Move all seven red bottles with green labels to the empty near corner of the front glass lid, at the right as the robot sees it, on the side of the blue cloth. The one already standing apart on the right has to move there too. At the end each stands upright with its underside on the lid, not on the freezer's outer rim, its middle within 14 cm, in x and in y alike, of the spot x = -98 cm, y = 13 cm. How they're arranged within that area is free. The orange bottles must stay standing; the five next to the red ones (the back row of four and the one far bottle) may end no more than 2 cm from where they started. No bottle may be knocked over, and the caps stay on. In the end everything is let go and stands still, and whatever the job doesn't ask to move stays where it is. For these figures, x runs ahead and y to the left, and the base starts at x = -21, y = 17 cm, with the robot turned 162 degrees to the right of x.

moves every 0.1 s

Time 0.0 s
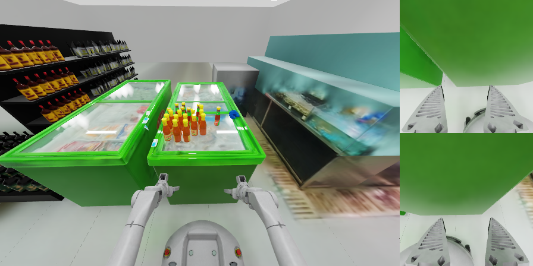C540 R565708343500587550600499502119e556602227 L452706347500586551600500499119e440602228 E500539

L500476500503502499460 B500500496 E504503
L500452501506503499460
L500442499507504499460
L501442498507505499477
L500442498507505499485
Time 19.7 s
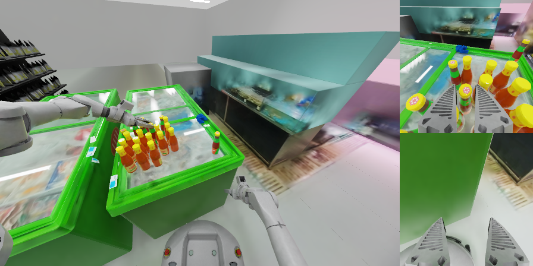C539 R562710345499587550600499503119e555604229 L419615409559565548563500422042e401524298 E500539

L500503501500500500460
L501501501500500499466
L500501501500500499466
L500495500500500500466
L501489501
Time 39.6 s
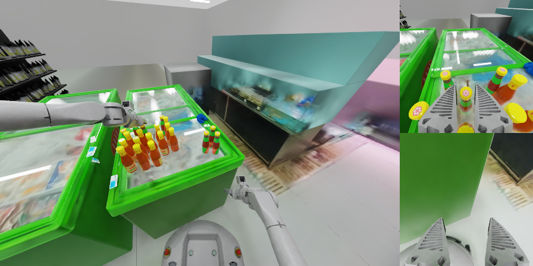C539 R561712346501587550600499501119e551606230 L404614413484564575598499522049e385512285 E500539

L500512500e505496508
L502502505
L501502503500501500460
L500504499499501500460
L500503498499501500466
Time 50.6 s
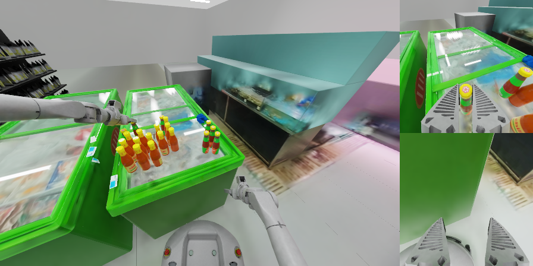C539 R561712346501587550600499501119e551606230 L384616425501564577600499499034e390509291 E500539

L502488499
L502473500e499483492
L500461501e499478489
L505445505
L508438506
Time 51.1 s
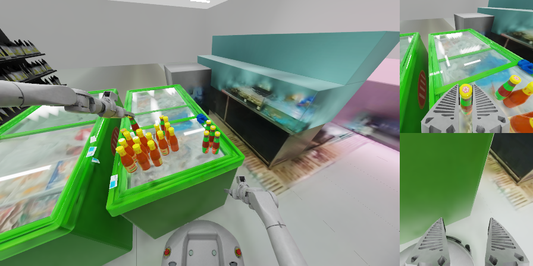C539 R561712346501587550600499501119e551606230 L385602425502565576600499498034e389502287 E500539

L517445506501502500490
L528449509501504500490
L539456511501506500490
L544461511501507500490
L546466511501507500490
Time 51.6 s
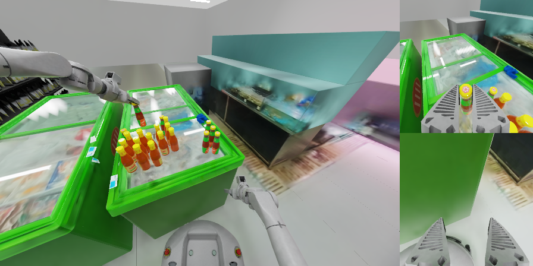C539 R561712346501587550600499501119e551606230 L401582428508565576600499490034e392492286 E500539

L547466511501507500490
L547467511501507500490
L547466511501507500490
L546466511501507500490
L546467511500507500490
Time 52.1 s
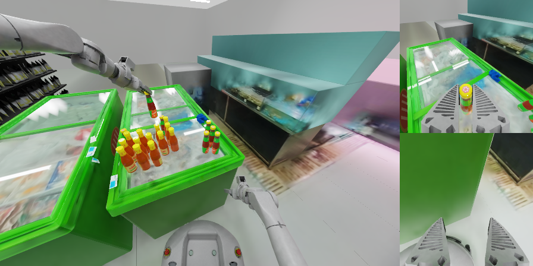C539 R561712346501587550600499501119e551606230 L424567433517564575598499478034e400485290 E500539

L546467511500507500490
L546468510501507501490
L546470510501507501490
L546470510500507500490
L542472509500506500490
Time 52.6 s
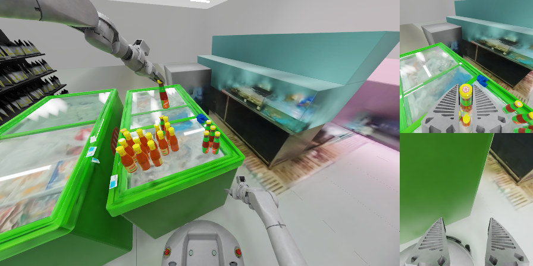C539 R561712346501587550600499501119e551606230 L446552438526564572594499467034e411478295 E500539

L537475508500505500490
L522486504
L508494501
hold
L501497500
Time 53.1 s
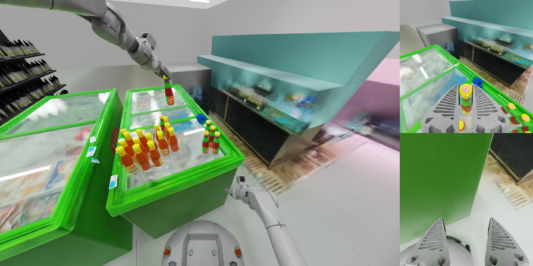C539 R561712346501587550600499501119e551606230 L453547439528564571593499464034e417477298 E500539

L501498500
L501498499
L501498499
L501498499
L500498500
L500498500
L500498500
L500498500
L500498500
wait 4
L505511499500502501490e499504502
L520542497499506503490e497514509
L541584489497512505490e494529518
L562614474497518505490e491543523
L578624457497522503490e489551523
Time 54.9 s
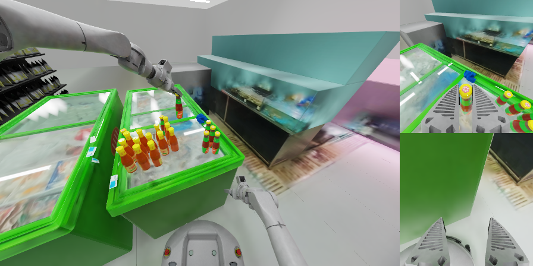C539 R561712346500587550600499501119e551606230 L472578434538566565584504446034e415488304 E500539

L589615440497523499490e489555520
L588595432498522496490e490552515
L573571434499518495490e492543510
L546542454499511495490e495528505
L520517479499504498490e497513501
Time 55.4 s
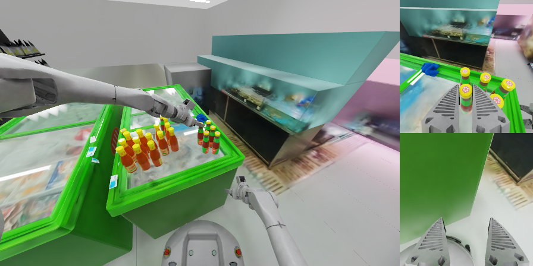C539 R561712346501587550600499501119e551606230 L505612408558564550565499424034e411508311 E500539

L505504494
L500503497
L498504497
L498503497
L499503497
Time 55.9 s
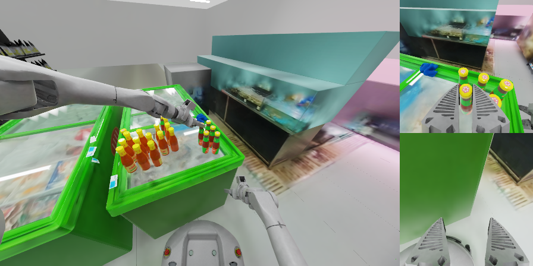C539 R561712346501587550600499501119e551606230 L506612407559564549565499424034e411508311 E500539

L500502498
hold
hold
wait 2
L500505500
L500509500
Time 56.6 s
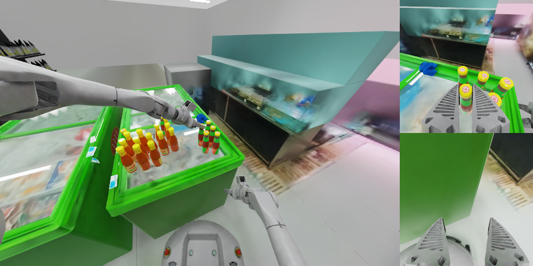C539 R561712346500587550600499501119e551606230 L506614407558565549565499424034e411509311 E500539

L500509500
L500507500
L499504500500500499518
L499501501500500500518
L499501499500500500517
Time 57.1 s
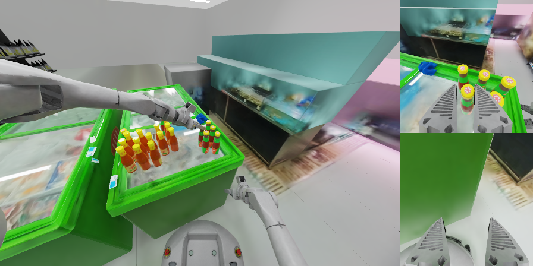C539 R561712346500587550600499501119e551606230 L506616407559564549565499424048e411510311 E500539

hold
L499492499
L498483499
L499465499
L500450499
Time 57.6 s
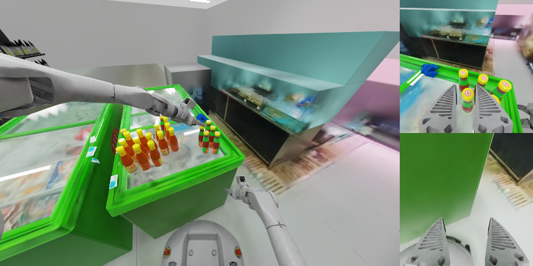C539 R561712346501587550600499501119e551606230 L506607407558564549565499424049e410507310 E500539

L501464499
L500486499
L500499497
L500500497
L500500497
L500501497
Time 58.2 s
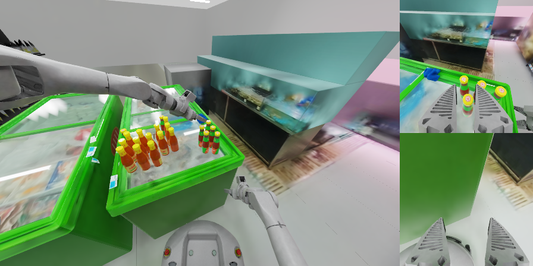C539 R561712346500587550600499501119e551606230 L506601407559564550565500424049e409502308 E500539

L500500498
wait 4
L494500503500498500500e499499498
L478497512502493500500e495497495
L454493526504486500500e489495489
L431486535506479500500e483493484
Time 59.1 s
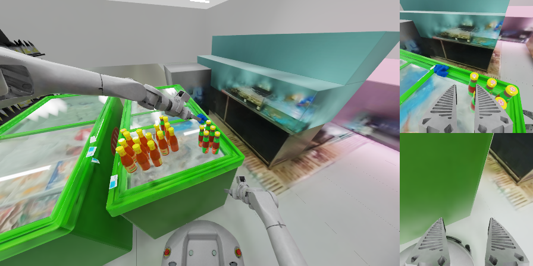C539 R561712346501587550600499501119e551606230 L493601413551563558575501434049e406501305 E500539

L408483538507473500500e479492479
L390482534507468499500e476493475
L376482524506464499500e475494471
L368486509505462498500e474496469
L367492492503461497500e475500468
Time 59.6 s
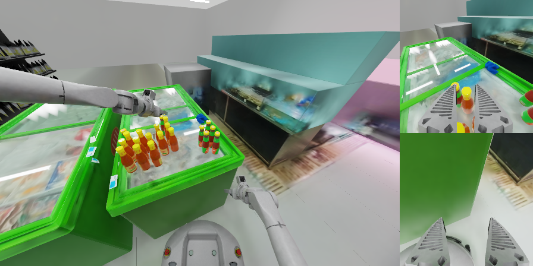C539 R561712346501587550600499501119e551606230 L433599423507559581599503489049e394499293 E500539

L374498475501461497500e477503468
L388506461500463497500e479505470
L406512453498468496500e483507473
L428514453498473496500e486507477
L450510461498480497500e490506483
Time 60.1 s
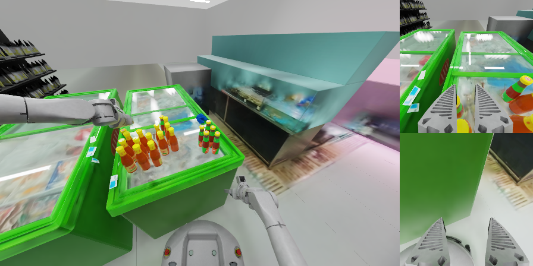C539 R561712346501587550600499501119e551606230 L385607403466563570590500544049e385502281 E500539

L473506475499488498500e494504489
L489498492500495499500e498501495
L497498498
L498498500
L498498500
L498499500
L498499500
L498498500
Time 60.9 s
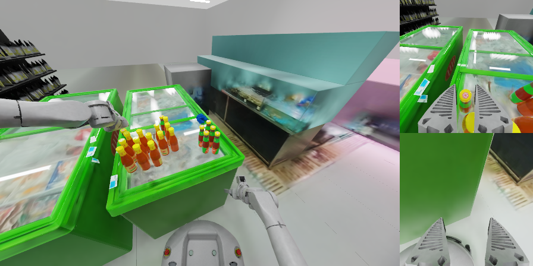C539 R561712346501587550600499501119e551606230 L381608399462565566587499550049e384503279 E500539

L498498500
hold
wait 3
L500505500
L500511500501499501500
L500516500
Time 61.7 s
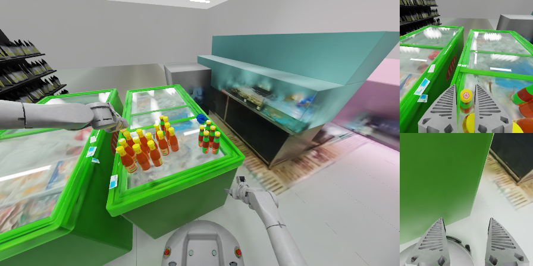C539 R561712346501587550600499501119e551606230 L380610399461564566586499551049e385504280 E500539

L501517499
L501513500
L501510501
L501509501
L502506501500501500460
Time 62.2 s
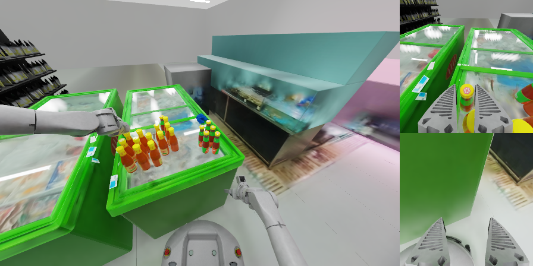C539 R561712346501587550600499501119e551606230 L380616399461564566586500552043e386506283 E500539

L502502501500501500460
L501500501501501500465
L501500501501501500465
L502494501501501500465
L502488502
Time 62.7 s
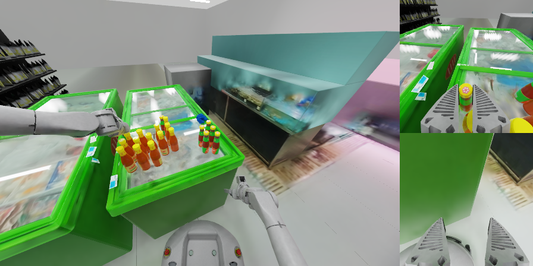C539 R561712346501587550600499501119e551606230 L380616399461564566586499551036e385505282 E500539

L501471504
L499458505
L500445505
L501440503e498478477
L501436502e499476478
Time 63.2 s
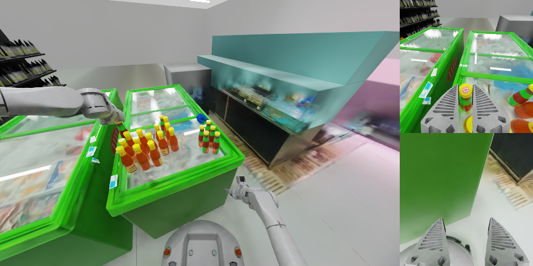C539 R561712346501587550600499501119e551606230 L380596399461565566586500551036e384498274 E500539

L501431504
L501431505
L500435502
L499440503
L499446502e510472491
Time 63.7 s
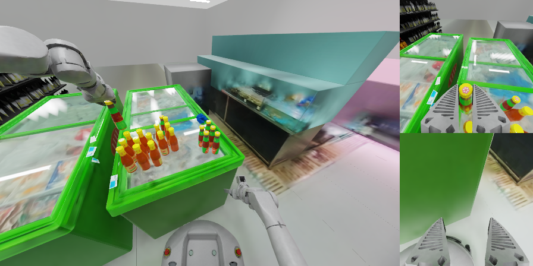C539 R561712346501587550600499501119e551606230 L381567399462565566586499551036e384489266 E500539

L499468501e509479495
L499482502
L500495501
hold
hold
L509498506500503500490e502498502
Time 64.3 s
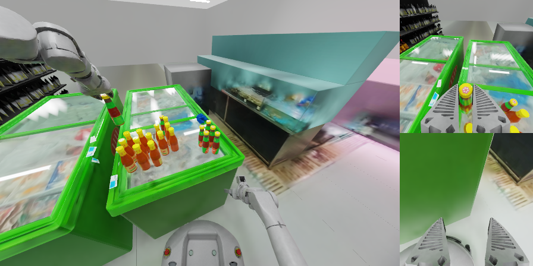C539 R561712346500587550600499501119e551606230 L381561400462563567587499550036e387484266 E500539

L532494520502511501490e504496508
L564491535503522502490e507496514
L594494540502531503490e509497520
L616504532500537502490e510499525
L625517516498539502490e511502527
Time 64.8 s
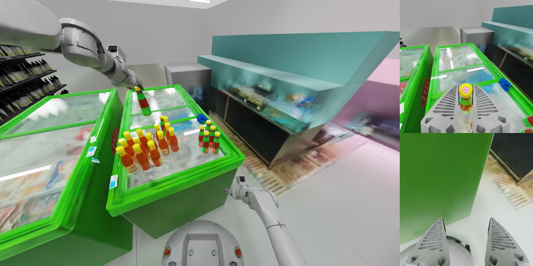C539 R561712346500587550600499501119e551606230 L424556416498559581600500503036e390482273 E500539

L622523499496537502490e511504527
L610525486494533501490e510506525
L584526480494526500490e508507520
L548521484496516500490e504506513
L517510493498506501490e502503505
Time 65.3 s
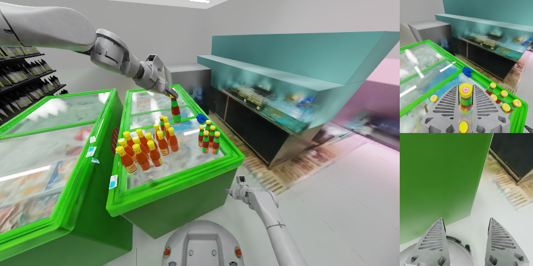C539 R561712346501587550600499501119e551606230 L466564409532564569591498459036e394484283 E500539

L504501499
hold
hold
L499498501
L499498501
L499498500
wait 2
L504510500501501500490e500504503
L515540500501505502490e502514515
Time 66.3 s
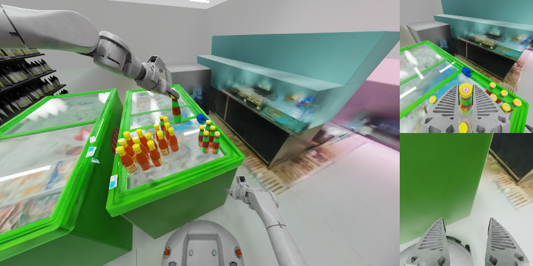C539 R561712346500587550600499501119e551606230 L468567410532564570591501457036e395487285 E500539

L533577492500510503490e505527528
L552603476498515501490e508538536
L564607458497518498490e509544535
L562590450497517497490e508541528
L546558458497513497490e505529517
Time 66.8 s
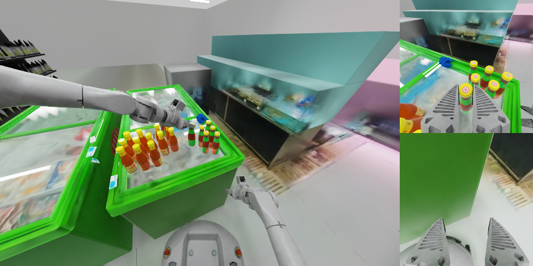C539 R561712346501587550600499501119e551606230 L491609397548564559577501436036e398502299 E500539

L521526478498506498490e502514507
L506507493
L502500498
L502500498
L502500498
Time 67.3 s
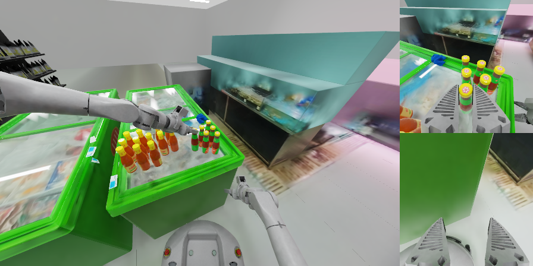C539 R561712346500587550600499501119e551606230 L494613393551564557575499434036e399506301 E500539

hold
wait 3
L500504500
L500508500
L499509500
L499507500
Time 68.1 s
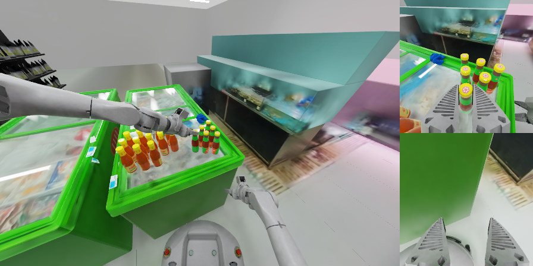C539 R561712346500587550600499501119e551606230 L495616393551564557575499434036e399507301 E500539

L499504500500500500516
L499501501500500500516
L499499501500500500515
hold
L499492499
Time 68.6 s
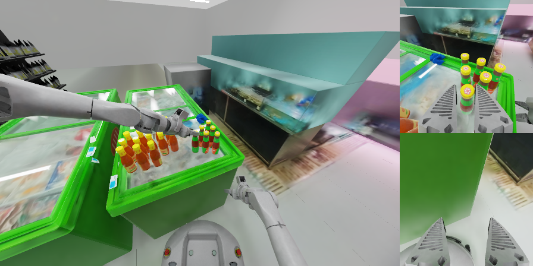C539 R561712346500587550600499501119e551606230 L495616393551564557575499434049e399507301 E500539

L499483499
L500464499
L500450499
L499464500
L499486500
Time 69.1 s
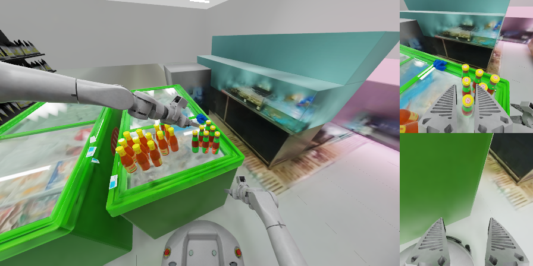C539 R561712346500587550600499501119e551606230 L495601394551564558575500434049e397500297 E500539

L499500498
L500501497
L500501497
L499501497
L500501498
hold
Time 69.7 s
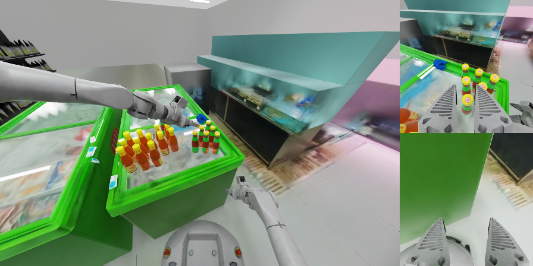C539 R561712346500587550600499501119e551606230 L495601393551564557575499434049e397500297 E500539

hold
L499499503e500501500
L496497512501500500500e501502502
L491495525503500499500e502504504
L485493537504501500500e503507506
L479490546505501500500e504509508
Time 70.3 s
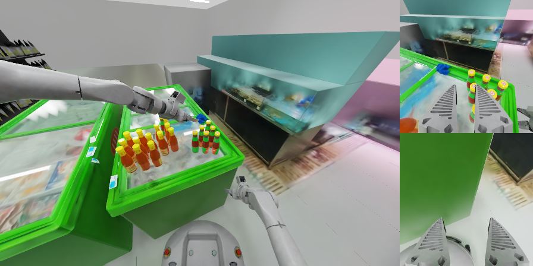C539 R561712346500587550600499501119e551606230 L491597405553561559574501433049e398501298 E500539

L470494549504500501500e505512509
L464496550504500501500e505514510
L457498550503499501500e506516510
L450503546e506517510
L444507539500498502500e506518510
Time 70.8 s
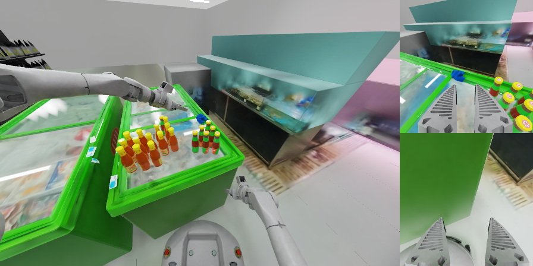C539 R561712346500587550600499501119e551606230 L472592430553558562574505433049e401508303 E500539

L439514531498497502500e505518509
L438517524497496501500e505519508
L439521516496495501500e505519507
L443524507495495501500e504517506
L448525501494496500500e504516505
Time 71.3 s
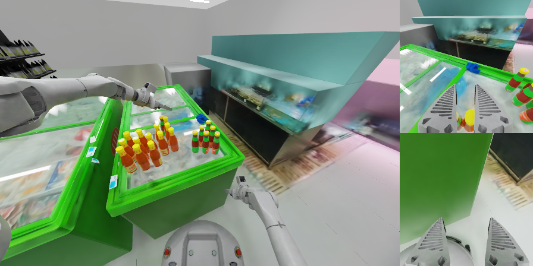C539 R561712346500587550600499501119e551606230 L444598440549561562578503437049e403516306 E500539

L456522498495496500500e503514504
L467520495496496500500e502510502
L480513496497498500500e501506501
L490506498e501504501
L497505499
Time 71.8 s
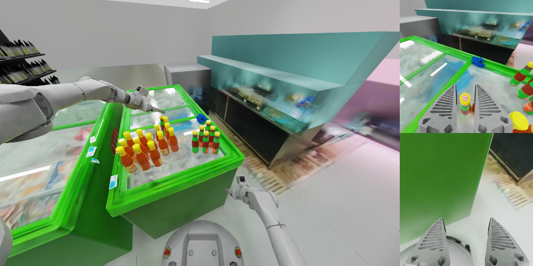C539 R561712346500587550600499501119e551606230 L433604439547564561580499440049e404520307 E500539

L498503499
L498501499
L498501499
hold
hold
hold
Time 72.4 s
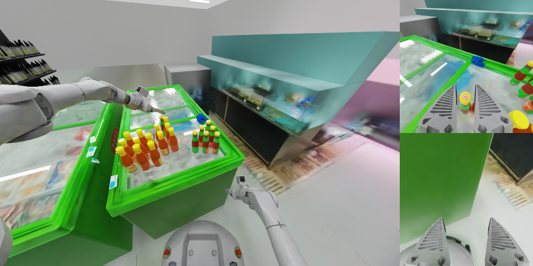C539 R561712346500587550600499501119e551606230 L433605439547564561580499440049e404520308 E500539

hold
L498505499500500500495
L496510499501500500495
L497514499
L498515500
L499515501
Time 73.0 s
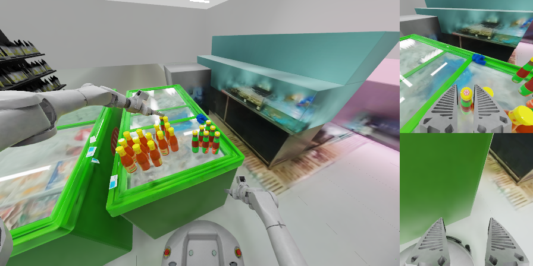C539 R561712346500587550600499501119e551606230 L432611438546564561580499440044e404523308 E500539

L501514500
L501514500
L500512501
L501510500
L502505500500500500460
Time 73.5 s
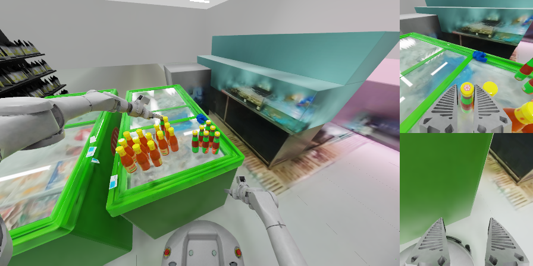C539 R561712346500587550600499501119e551606230 L431617439546564561580500440039e406526309 E500539

L502501500500500500460
L501499500500500500467
L501499500500500500467
L500494501500500500467
L500488502
L506480510500497500490
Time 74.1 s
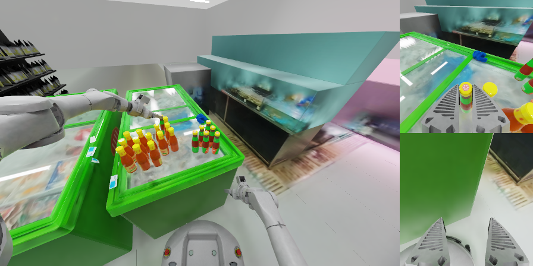C539 R561712346500587550600499501119e551606230 L431616439545565561581500441034e406525310 E500539

L511476517501494500490
L519471525502491499490
L523471528501489499490
L525474526501490499490
L525476522501492499490
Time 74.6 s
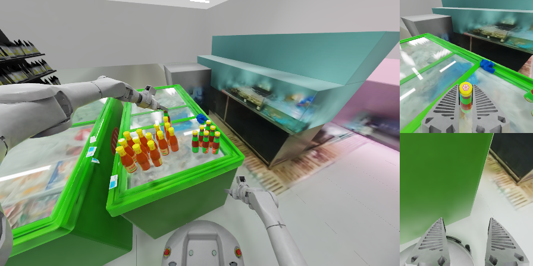C539 R561712346500587550600499501118e551606230 L439605450534565568590500456034e410521312 E500539

L515485512501496499490
L507491505
L501494502
L501494502
L501494502
L501495502
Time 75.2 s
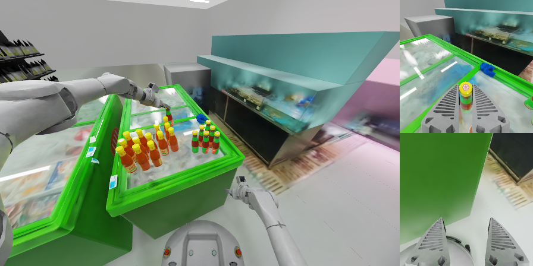C539 R561712346500587550600499501118e551606230 L442603452533564569591500458034e412520313 E500539

L501497501
L501497501
L501498500
hold
hold
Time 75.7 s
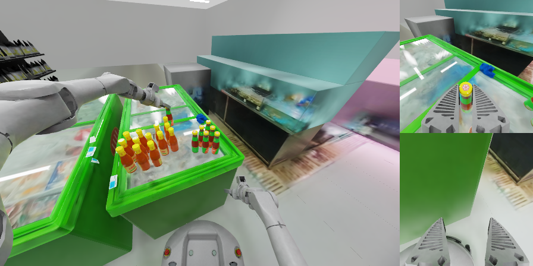C539 R561712346500587550600499501118e551606230 L442602452533564569591500458034e412519313 E500539

hold
hold
L513501497500503500490e502500501
L548507487500511501490e502501501
L589515469500520501490e501503500
L616521450500527501490e499504499
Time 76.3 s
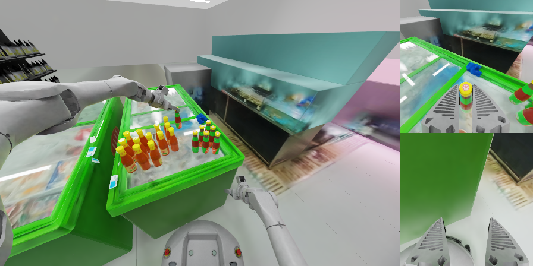C539 R561712346500587550600499501118e551606230 L466606444545564562581500441034e412520313 E500539

L616523436499527500490e499504499
L597521434499524499490e499504499
L561515451499516499490e499503499
L524505478500507500490e499501499
L504503494
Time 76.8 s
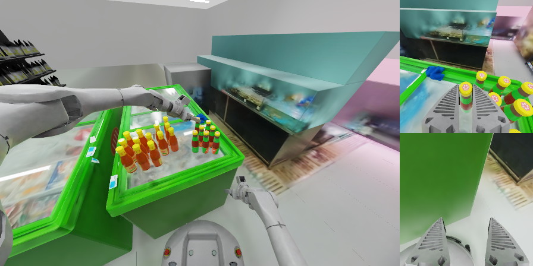C539 R561712346500587550600499501118e551606230 L499612422561564547562499421034e412521313 E500539

L498503498
L498503499
L498503499
L498503499
L499502499
hold
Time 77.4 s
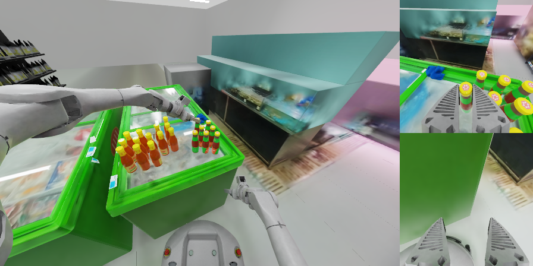C539 R561712346500587550600499501118e551606230 L499613422561564547561499421034e412522313 E500539

hold
L500506499
L500511499
L500511499
L500507500
L501503500500500500518
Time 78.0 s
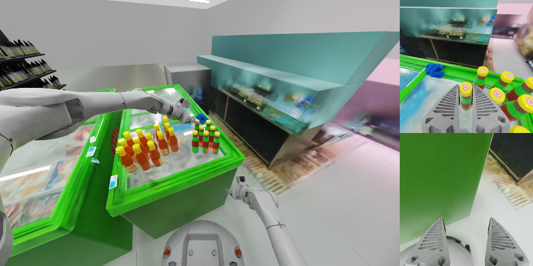C539 R561712346500587550600499501118e551606230 L498617422561564547561499421034e412523313 E500539

L501500499500500500518
L501499499500500500517
hold
L500490500
L500482500
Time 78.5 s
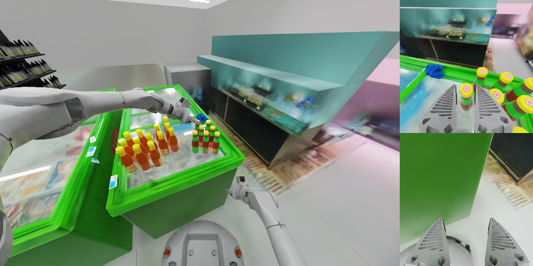C539 R561712346500587550600499501118e551606230 L499615422561564547561500421049e412522313 E500539

L500463500
L500450499
L488445491
L476450481
L470453477
